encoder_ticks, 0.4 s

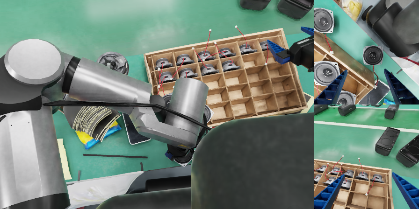R joints -2 -28 -23 -125 132 -73 75, 431 -312 226, 75 23 -62, 29 -96 -1, 101. L joints -87 31 -90 -120 -104 -66 -68, 183 -17 121, -11 -13 -99, -74 67 0, 78. Camera 122 70 873, 23 -2 -97, -9 -100 0
2029,1726,1784,622,3545,1213,2898,101,1060,2404,1026,681,859,1295,1279,78

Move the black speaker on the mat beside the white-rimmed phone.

2029,1726,1784,622,3545,1213,2898,101,1081,2419,1015,630,826,1289,1255,79
